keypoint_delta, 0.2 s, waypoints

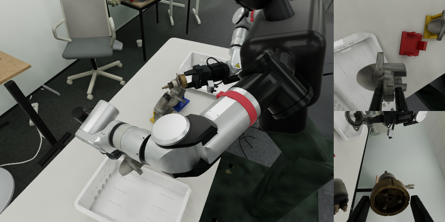R 87 596 750, -93 1 -37, -1 -100 0, 62. L -158 677 435, 14 95 29, 69 -30 66, 17. Camera 913, 0 73 68, 100 0 0

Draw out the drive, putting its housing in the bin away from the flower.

R500500500500459500500541500 L500500496489505492512495513
